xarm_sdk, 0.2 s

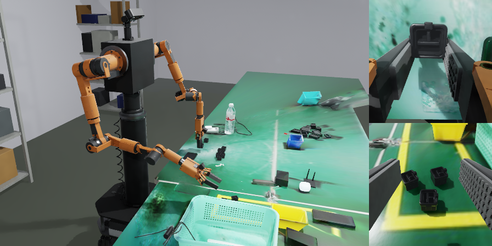R 623 -343 105, 91 -1 -41, 0 -100 1, 55. L 365 203 40, 1 -1 -100, 1 -100 1, 28. Camera 935 -1682 909, -32 88 -34, 94 34 0
right.set_servo_cartesian([623.4, -343.5, 105.0, 178.4, -65.5, 1.4])
right.set_gripper_position(639)
left.set_servo_cartesian([364.6, 203.5, 39.9, 179.5, -0.8, 0.3])
left.set_gripper_position(330)

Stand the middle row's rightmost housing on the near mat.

right.set_servo_cartesian([622.9, -342.8, 101.6, 178.4, -65.1, 1.3])
right.set_gripper_position(651)
left.set_servo_cartesian([354.1, 211.5, 39.7, 179.9, -0.7, 0.3])
left.set_gripper_position(246)
